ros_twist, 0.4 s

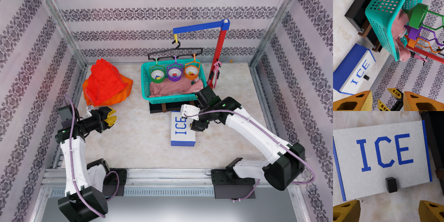R 221 -118 184, 25 34 -90, 96 -20 19, 50. L 227 242 233, 62 -68 -39, 48 -6 88, 26. Camera -164 -4 945, 50 2 -87, 0 -100 -2

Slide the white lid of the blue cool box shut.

right_twist: {linear: {x: -0.032, y: -0.055, z: 0.107}, angular: {x: 0.38, y: -0.47, z: -0.29}}
right_gripper: {position: 0.050}
left_twist: {linear: {x: 0.000, y: 0.000, z: 0.000}, angular: {x: 0.00, y: 0.00, z: 0.00}}
left_gripper: {position: 0.026}
